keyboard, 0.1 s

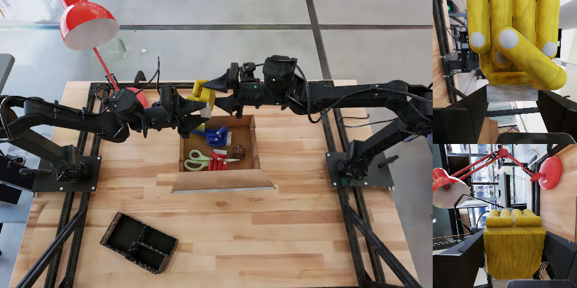R -12 552 393, -97 19 15, 19 98 -5, 61. L -25 551 336, 99 -15 7, -15 -99 1, 48. Camera 834, 1 92 40, 100 -1 0

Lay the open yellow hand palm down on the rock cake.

R> x40 L> x38
